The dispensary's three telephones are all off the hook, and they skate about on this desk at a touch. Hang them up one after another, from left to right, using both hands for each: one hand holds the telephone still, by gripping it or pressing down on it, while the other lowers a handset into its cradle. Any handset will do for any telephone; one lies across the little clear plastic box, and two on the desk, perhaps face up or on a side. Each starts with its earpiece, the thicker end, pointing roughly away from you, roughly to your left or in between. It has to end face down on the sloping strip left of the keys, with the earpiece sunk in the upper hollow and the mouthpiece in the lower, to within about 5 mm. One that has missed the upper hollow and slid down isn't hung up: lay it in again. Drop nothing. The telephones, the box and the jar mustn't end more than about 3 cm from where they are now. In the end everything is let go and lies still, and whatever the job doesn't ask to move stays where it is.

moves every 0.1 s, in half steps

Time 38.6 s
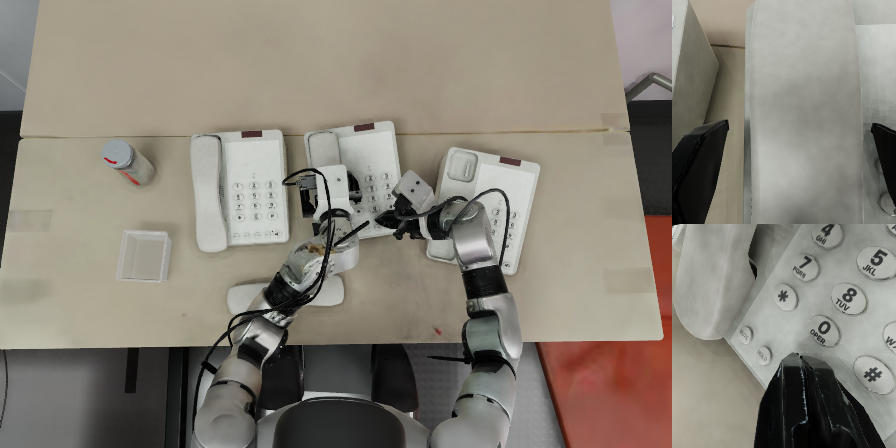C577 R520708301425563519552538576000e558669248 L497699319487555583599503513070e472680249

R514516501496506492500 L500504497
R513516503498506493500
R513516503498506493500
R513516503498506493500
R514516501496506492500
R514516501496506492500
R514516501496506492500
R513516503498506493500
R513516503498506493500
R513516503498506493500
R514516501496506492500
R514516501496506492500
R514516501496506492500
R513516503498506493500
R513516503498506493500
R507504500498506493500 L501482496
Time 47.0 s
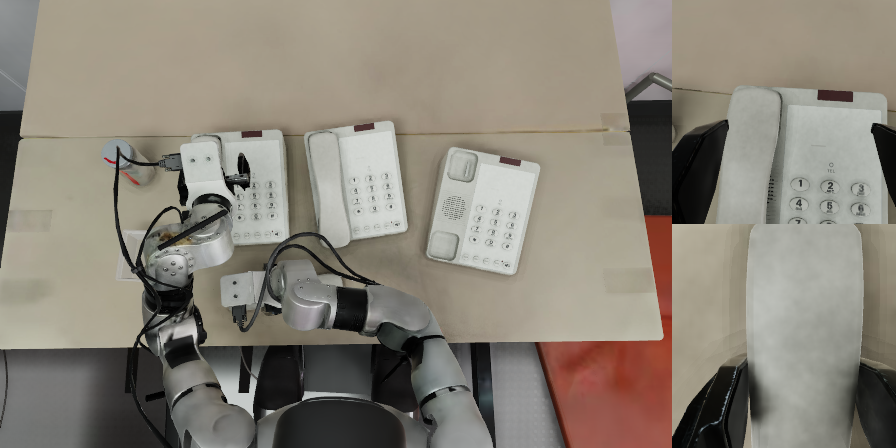C577 R470711267461592496491501600047e525665254 L455671316487555582599503513070e444668250

R502506494
R502504494
R502506494
R502506494
R502504494
R502504494
R502504494
R502506494
R502506494
R502506494
R502506494
R502486494 L500500500500500500460
R502466494 L500500500500500500460
R507442498501504496490 L500500500500500500460
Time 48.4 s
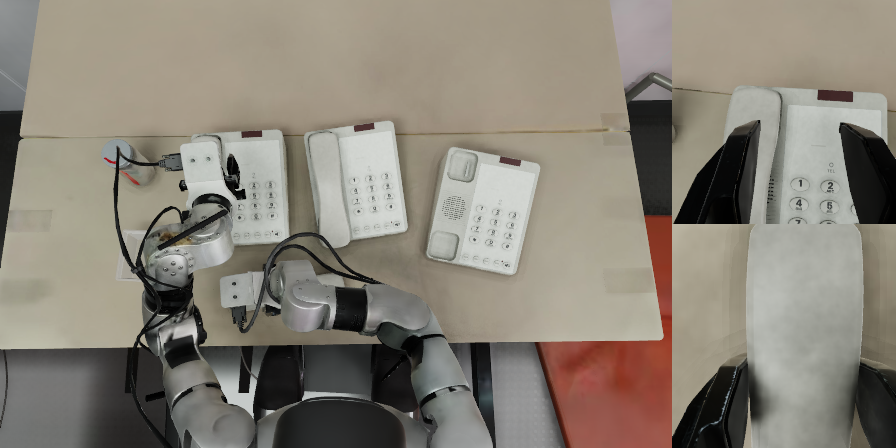C577 R470709267463593496490500600047e525663255 L455671316487555582599503513032e444668250

R507428500502506497490 L500500500500500500462
R532438507505514491490 L500500500500500500474
R559452512507522488490 L500500500500500500492
R550470511505518491490
R553476503502514491490
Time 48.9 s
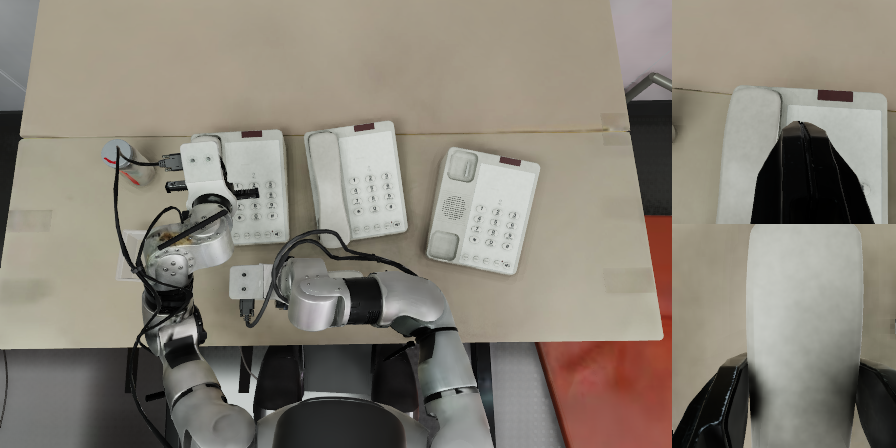C577 R479698270471595505501495600047e529654259 L455671316487555582599503513000e444668250

R555480507505514494490
R554480509504514495490
R553482503504512495490
R558480510506512495490
R552480515506512495490
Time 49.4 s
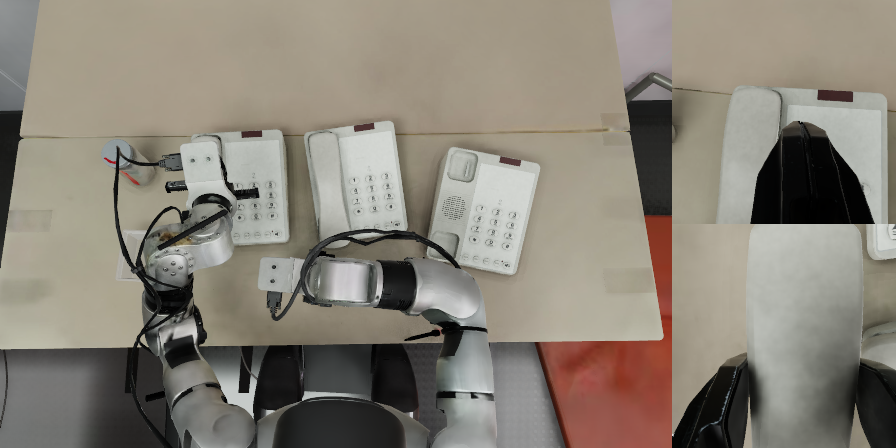C577 R493695273477596514512488599047e538647261 L455671316487555582599503513000e444668250

R551482512505512496490
R558482517508514496490
R554482519508514496490
R552484517508512499490
R560482521511516499490e553468487 L500500500502502501500
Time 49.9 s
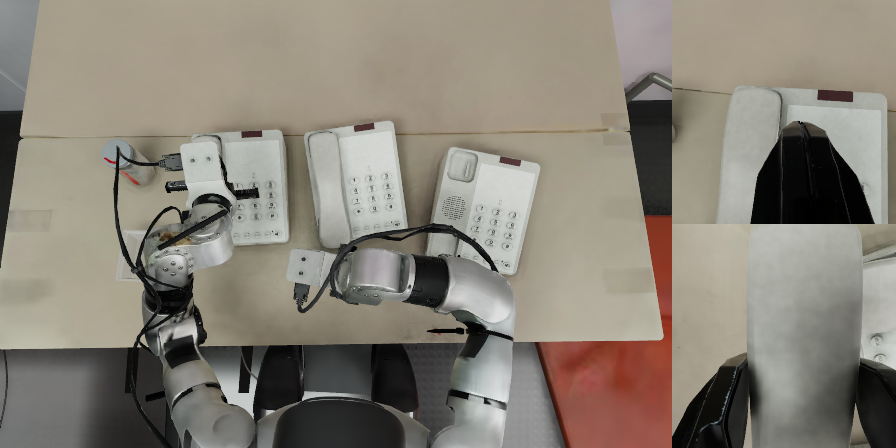C577 R505693277483596521521482596047e547644260 L455671316487555583599503513000e443668250

R553482523510516500490e548464487
R549484518507516500490 L504496495505516504500
R553486523509516502490 L507496490505530506500e466488476
R550484523510516500490 L506496489504526508500e464486475
R550484526513518503490e542476475 L517496485505530506500
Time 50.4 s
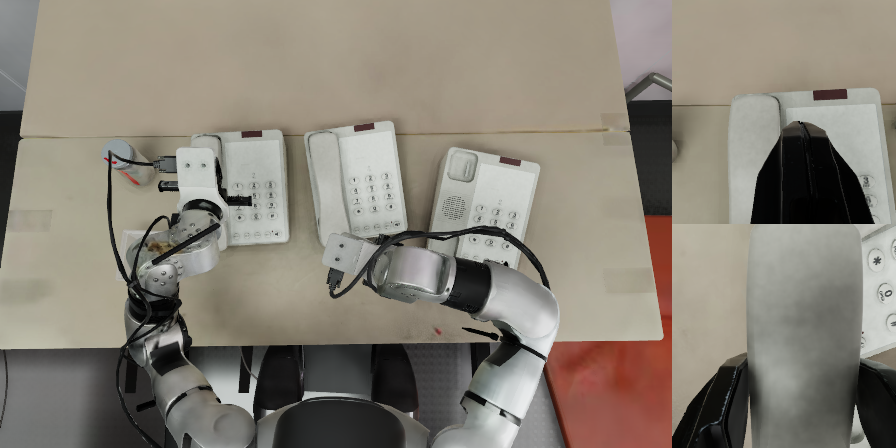C577 R518691281488595530532476592047e558639256 L455670315497552585600506500000e438666246

R557480534516522505490e546472470 L529500479506536505500
R552484527512520504490 L516498482505528506500
R545488527511518506490 L519490479508530506500
R552484535514524508490 L525490474510536507500
R565482543517532511490 L530488465513540510500e465484458
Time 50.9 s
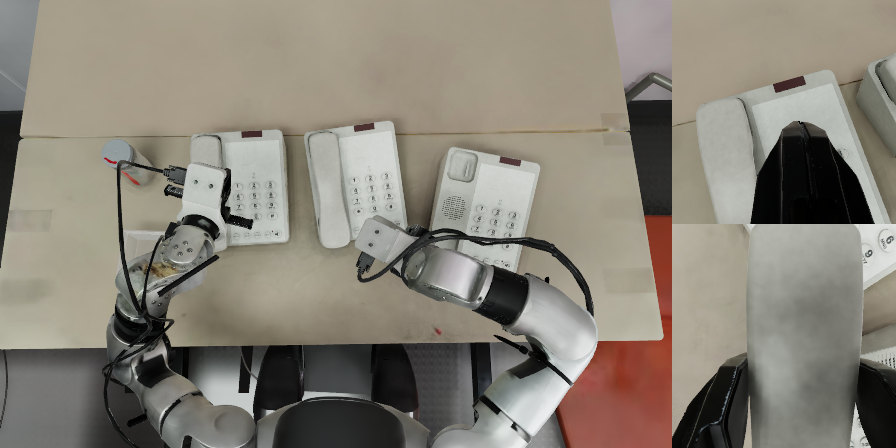C577 R531689287492592539547469583047e566636250 L461670310518549585596510474000e433665241

R557478544519530512490 L535484464514542508500e467482457
R550476543519530515490e529488469 L542484465514544508500
R549476545519530515490e525490471 L546488463514544508500
R548482542516532515490 L544484463517542508500
R542484540515532517490 L545484461518542506500
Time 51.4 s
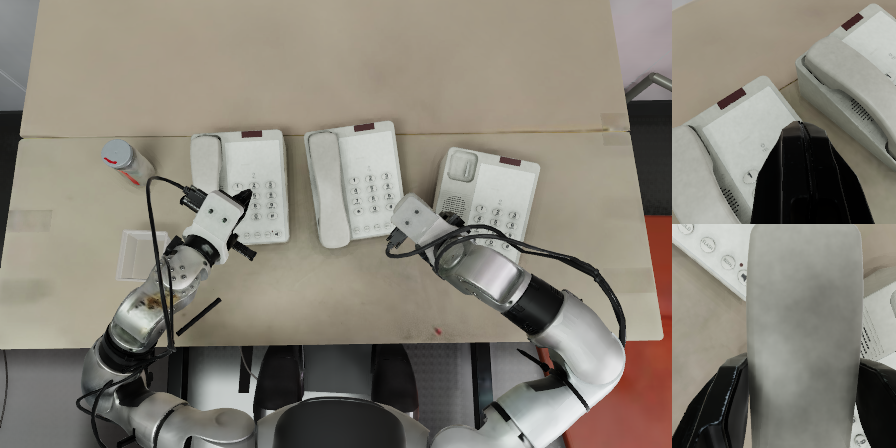C577 R542688294494587549566467567047e572636245 L470668301543544579582518445000e428662232

R544480541516534515490 L549484462520542507500
R538476542515534517490 L552486462521542509500
R532476540515534517490 L555490462521542509500
R531478539514534518490 L556494460520540510500
R530480536515534519490 L562500459520540510500
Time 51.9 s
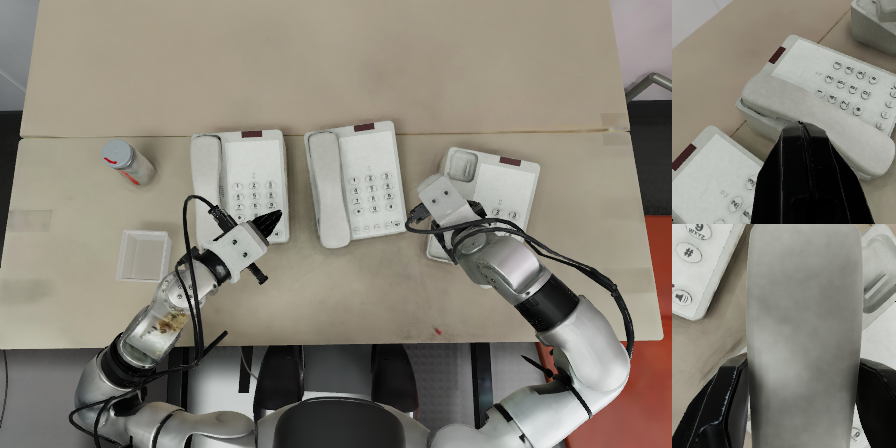C577 R550687300498583555582470548047e574637243 L483666292564536567560531426000e426662228

R528480536515534519490 L567506458521540511500
R526478535514534518490 L571512461520538510500
R522478534513532520490 L573514461520536510500
R513480525509524515490 L554512473514526508500
R512482524509522515490e500520503 L555518474513524510500
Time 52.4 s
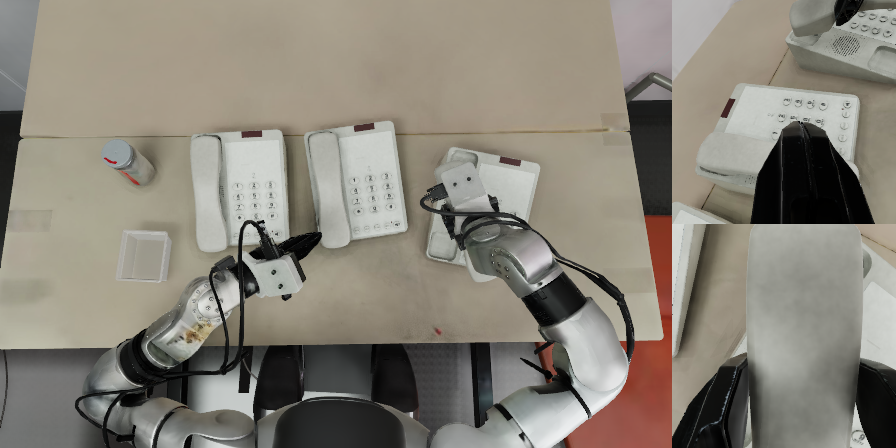C577 R554687304502581559593476529047e574639243 L497667285578532554537546419000e428664231

R509482525509522515490e499522504 L561520474514522511500
R510478526512522514490 L564520473515522509500
R513472525511524511490 L564528476514518511500
R509480522509524515490 L567532478514516511500
R507482520508524516490 L574532479516518512500
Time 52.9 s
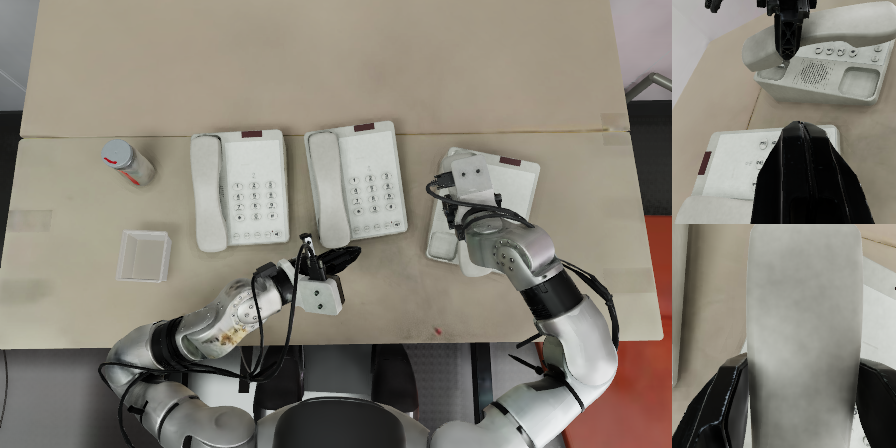C577 R556687307505579561597482514047e574643244 L512669279584531544520558421000e434667240

R509484522508524516490 L575538482515514514500
R507484520509524515490e495526506 L574542486515510517500
R507486520509524515490e494532508 L572546492514506518500
R507480520509524515490 L570546498514502518500
R511474521510524513490 L570548501514500518500
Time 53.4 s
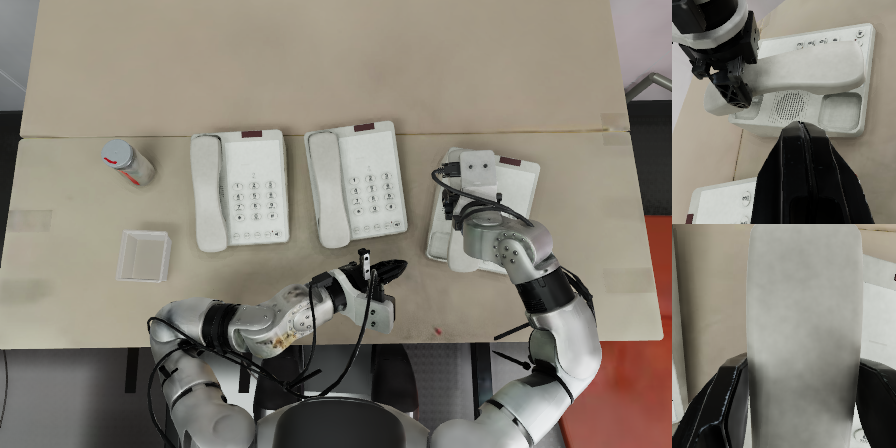C577 R556688310509579561599490498047e572649245 L530676275585534540507569427000e448669251

R509482517507524513490 L568548504514498518500
R502488514506524515490e491526505 L568548507514494518500
R502488514506524515490e491530505 L567548511513492520500
R505486514509524515490 L569546512513492520500
R511494511508518509490 L565548520513490520500
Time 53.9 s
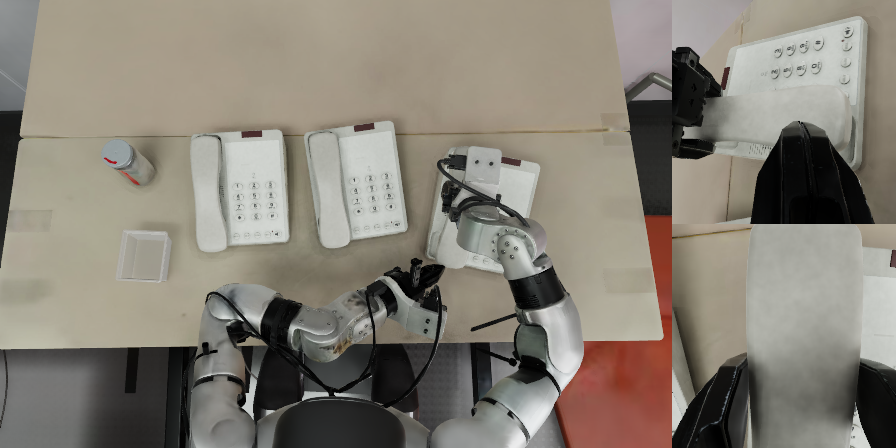C577 R557690311512579560598498483047e570654246 L546685275580542544497575434000e467670257

R507508510507510508490 L564548522511488519500
R503518510506506505490e492532497 L566548523511486521500
R503508510506504502490e490530500 L540530521509490515500
R505492509506504502490 L539532522508488516500
R514476508507504500490 L544538524507488518500
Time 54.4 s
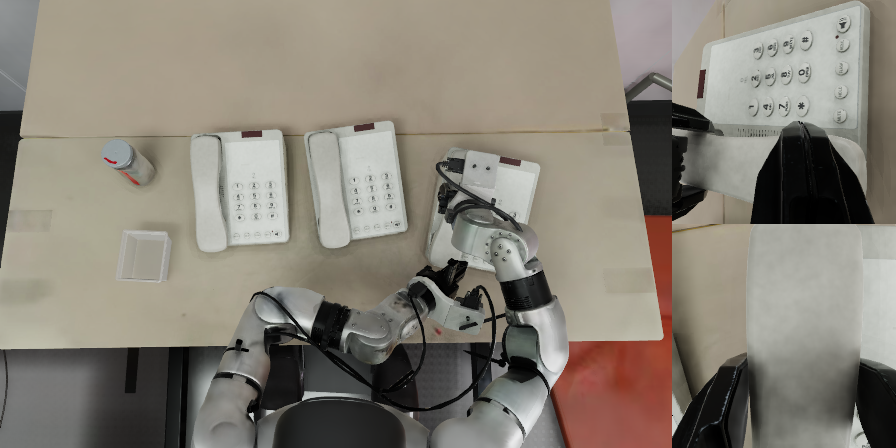C577 R556695311512579560598500480047e569659246 L556693278571548551492577437000e481669256

R508482506504502501490 L564544522509486522500
R506484505e493512502 L548554527507484523500
R505484506e490516503 L530556523504484524500
R505486506 L516552522504486521500
R509492502 L509542515505492514500
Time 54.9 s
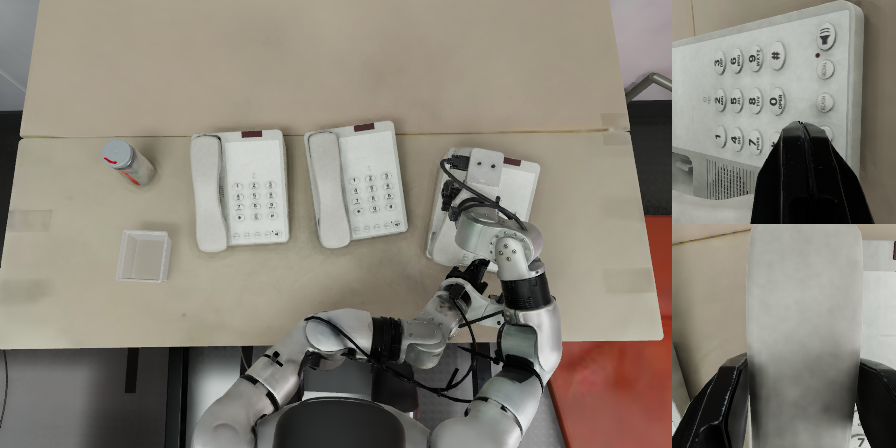C577 R557693312513578561598500479047e568661246 L567704281557558559486577438000e499666247

L504536508504498508500
L500530503
L504522495
Re488518503 L503516492
Re488518503 L500518490
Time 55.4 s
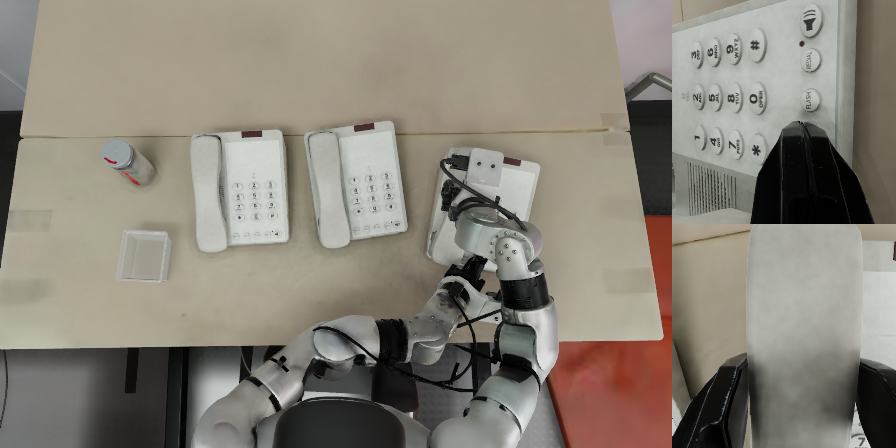C577 R557693312513578561598501479047e567662246 L567708283555557560486578439000e501667244

L497522488
R510496500 L494528485
L493530487
L493528487494500505500
L493526487492500507500
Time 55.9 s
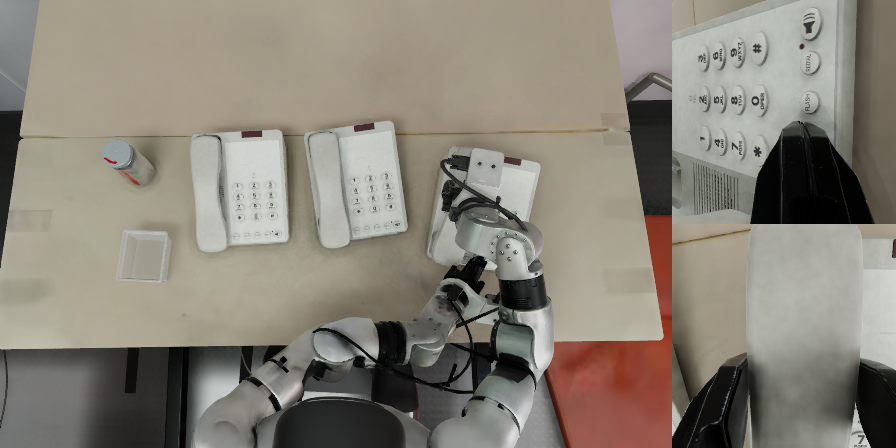C577 R557693312513578561598500479047e566663246 L567708283557553563487581443000e501668243

L492526484491500505500
L492526484491500505500
L491526485492500507500
L490528487491500508500
L491528485491500508500
L491528485491500508500
L490528487491500508500
L492526484491502508500
L491526485491502508500
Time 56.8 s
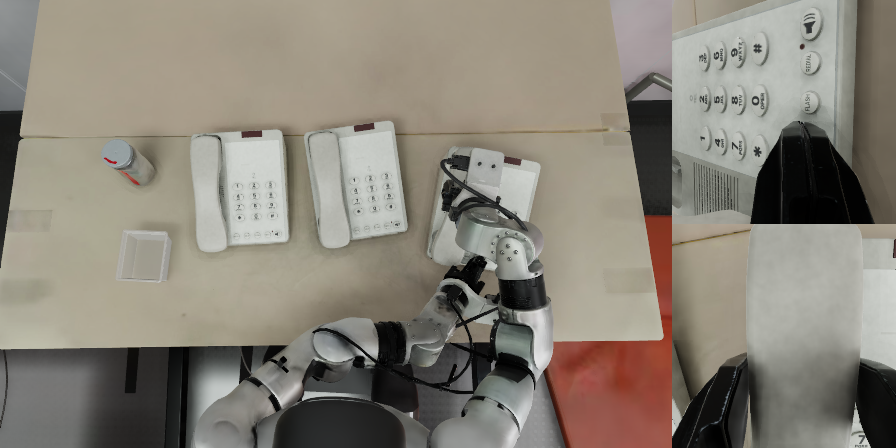C577 R557693312513578561598501479047e566663246 L568708283558552563488582443000e500668243

L490528487491500508500
L493526487490500507500
L491526485491500508500
R502512507503500500490 L492526484490500507500
R503522512 L491526485490500507500
R505526514 L493526487490500507500
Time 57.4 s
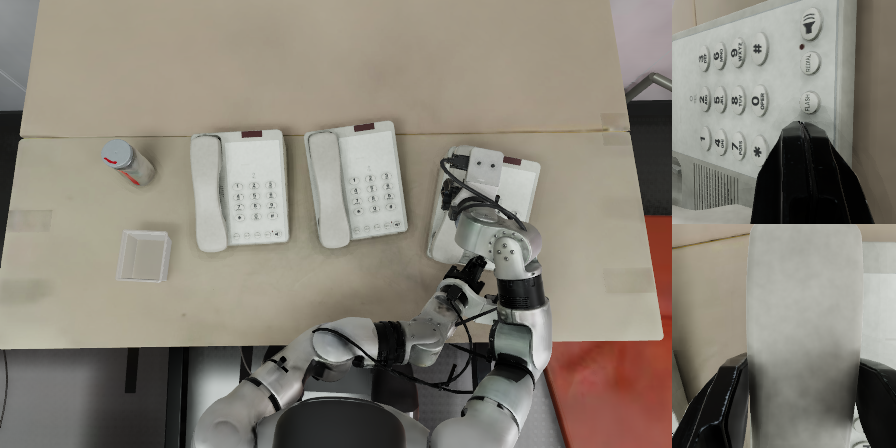C577 R557694313512577562598501479047e566663246 L568708283558552563488581443000e500668243

R504524508 L493526487491500508500
R504520505 L491528485491500508500
R502520501 L491526485490500507500
R501520498 L492526484490500507500
R500516493 L490528487490500507500
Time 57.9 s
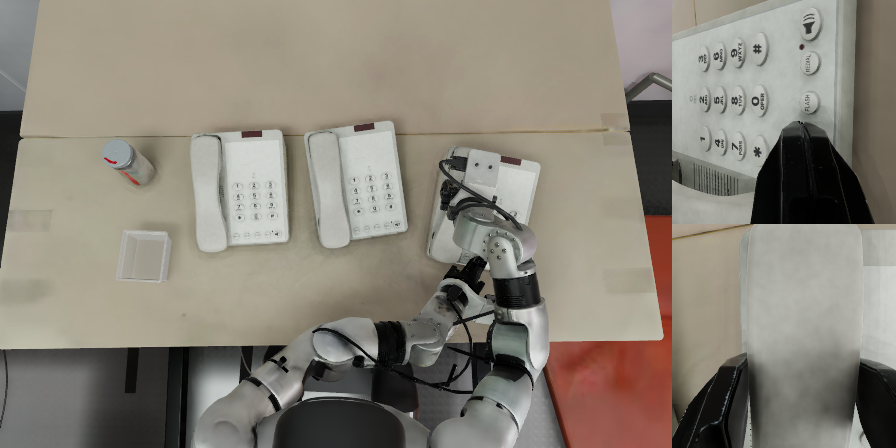C577 R558698314513577562598501479047e565664246 L568708283558552563487581443000e500668243

R497512488 L490528487491500508500
R497510488 L493526487490500507500
R499508492500500500524 L490528487491500508500
R498506496500500500524 L490528487491500508500
R500504497500500500520 L491526485491500508500
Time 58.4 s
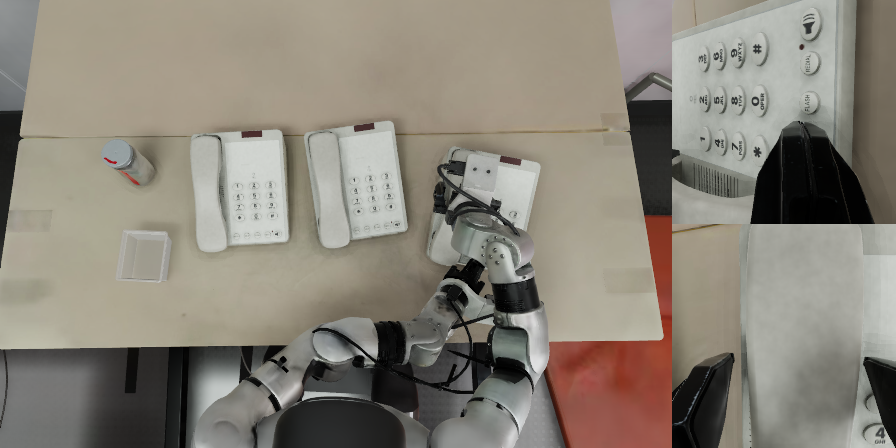C577 R558699313513577563598501479067e566666245 L568708283558552563487581443000e500668243

R500504497 L490528487491500508500
R500504497 L490528487491500508500
L493526487490500507500
L490528487491500508500
L490528487491500508500
L491526485490500507500
L490528487491500508500
L490528487491500508500
L490528487491500508500
L490528487491500508500
L490528487491500508500
L490528487491500508500
L490526487491500508500
L490528487491500508500
L490528487490500507500
L491526485490500507500
L490528487491500508500
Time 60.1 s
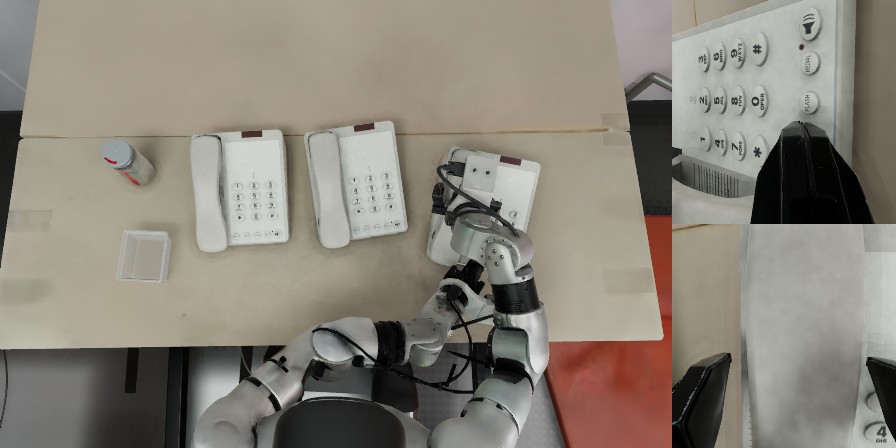C577 R558699312513577563598501479069e566666245 L568708283558552563487582443000e500668244

R500482497 L495510494491498508500
R499464494 L501490498491500508500
R505442494503492502500 L498474499491498505500
R510428497508484503500 L498458493
R528434499512476504517 L500452480492498491540
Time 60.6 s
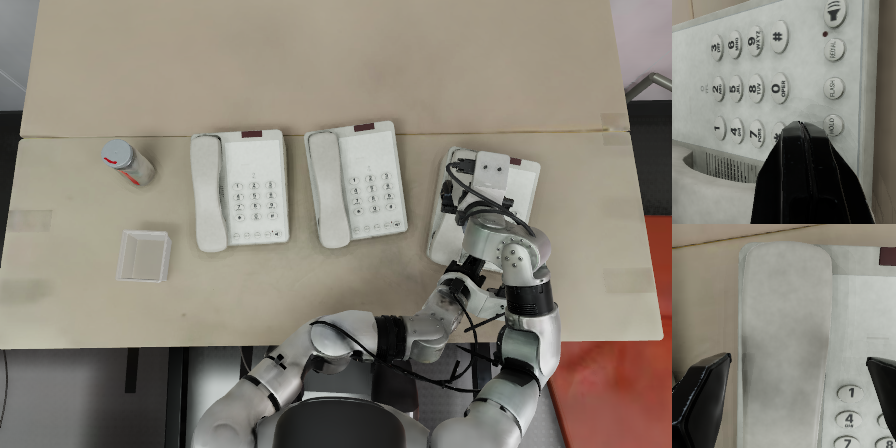C577 R559691311509576565599501484072e569662244 L566704284555557561486578439005e500666246

R536446502514472505517 L504450468485498483540
R543464500510480503510 L501460473483498482540
R536484495503488500500 L500470480488498486540
R528496494500494500500 L500482487491498488540
R526500495 L501488488493498492529
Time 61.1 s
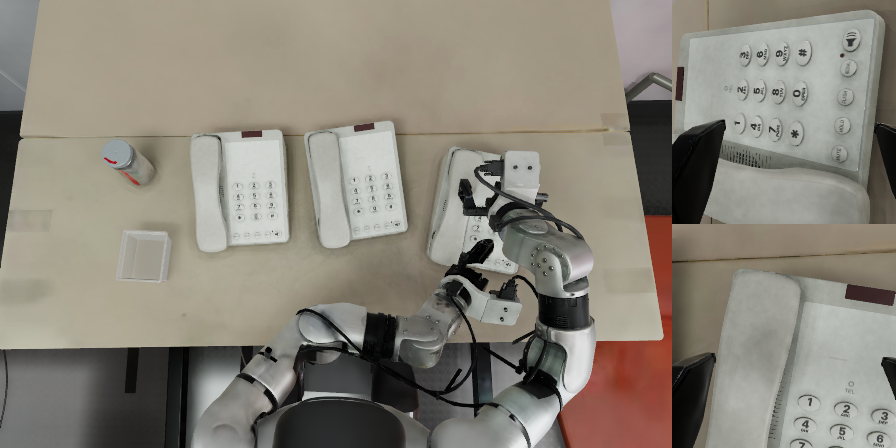C577 R565684311499572569600504497084e574656241 L566697281559557558494574433073e497665249

R524498496498498499500 L500490490493498492513
R524498496 L500490490495500494500
R526496495 L500490493495500494500
R524496496500498500500 L502490491495500494500
R520498497 L503494490495500494500
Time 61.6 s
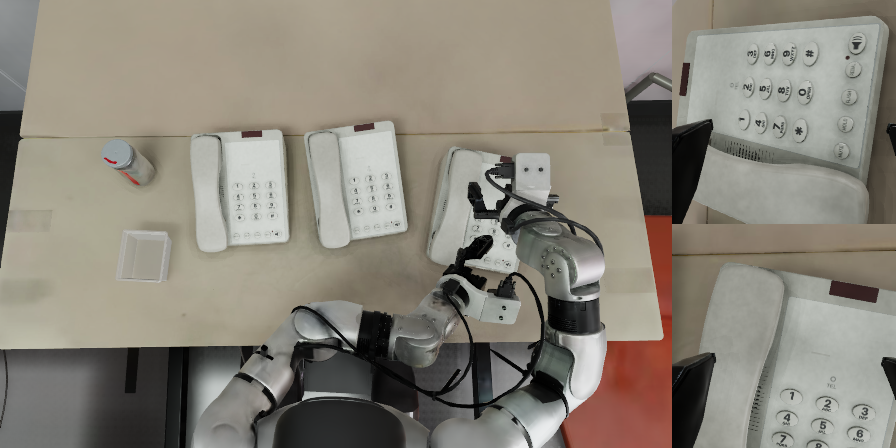C577 R569684310497573569600504500084e576654239 L565695281560556557498572431085e495666250

R516498499 L502496491
R510500500 L503498492
R509498502 L505500494
R509496502 L505500494
R510496500 L505500494
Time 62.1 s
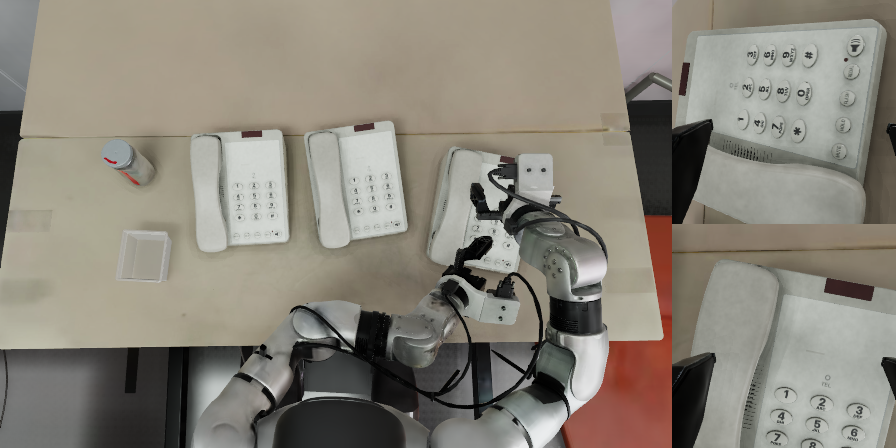C577 R570685310497573568600504500084e576654239 L565695281561556556499572430085e495666250

R507496500 L504500495
R504496501 L502498497
hold
hold
hold
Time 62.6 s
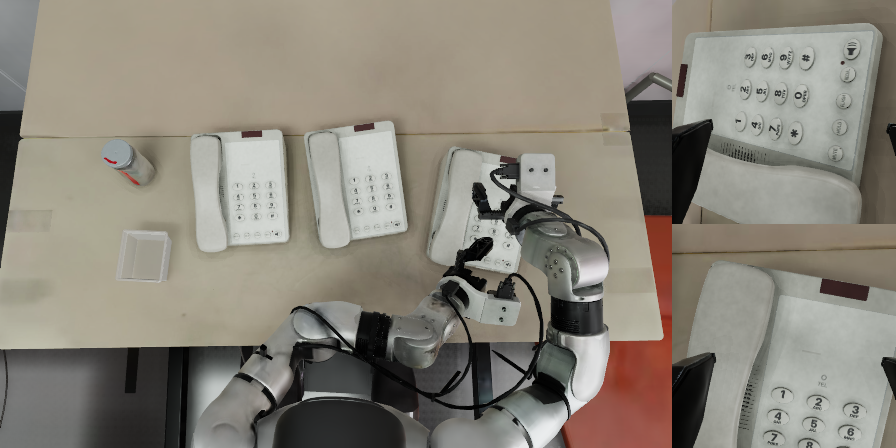C577 R571684310498573568600504499084e576654239 L565695280561556556499571430085e495666250

hold
hold
hold
hold
hold
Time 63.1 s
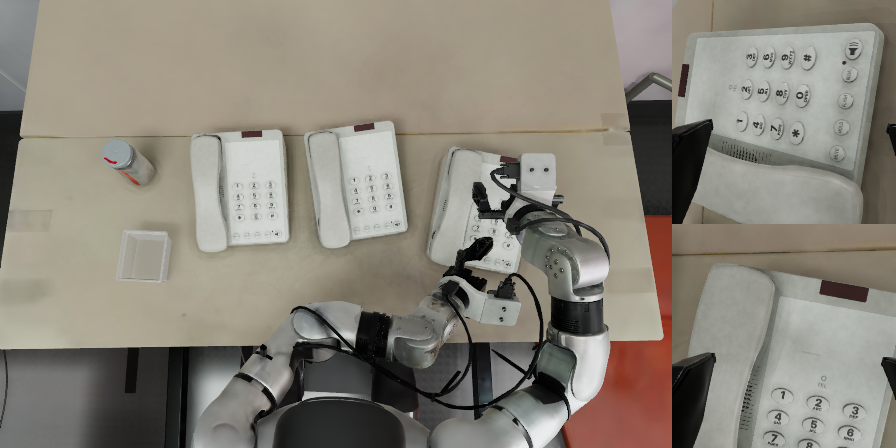C577 R571684310498573569600504499084e576654239 L565695280561556556500571430085e495666250

hold
hold
hold
hold
hold
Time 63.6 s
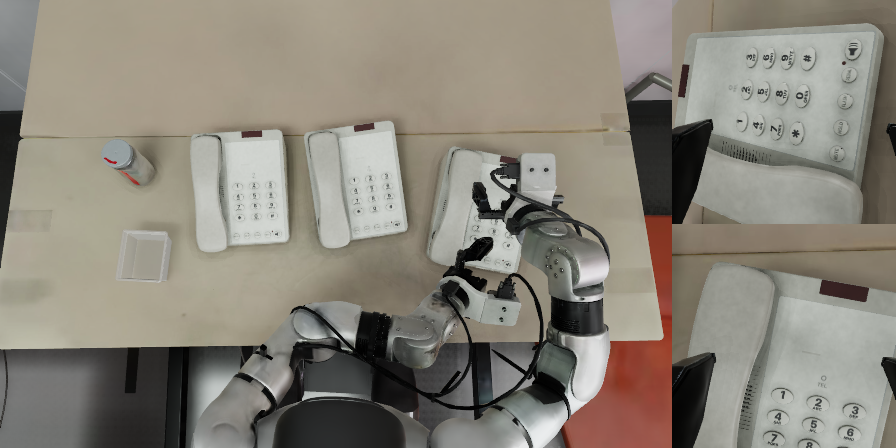C577 R571684310498573569600504499085e576654239 L565695280561556556499571430085e495666250

done
